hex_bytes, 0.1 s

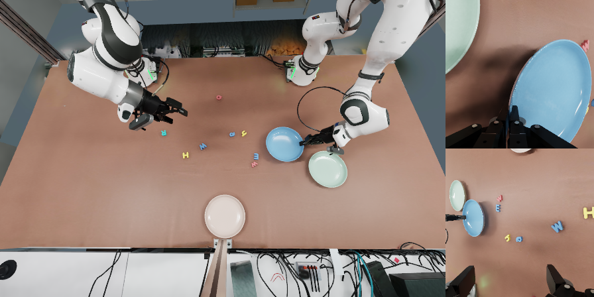R -192 619 358, 60 80 1, -80 60 -2, 89. L 407 880 343, -59 81 1, -81 -59 -2, 6. Camera 935, -2 94 34, 100 3 0

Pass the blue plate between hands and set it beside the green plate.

8008008008008008000028007E4828800800800FEB
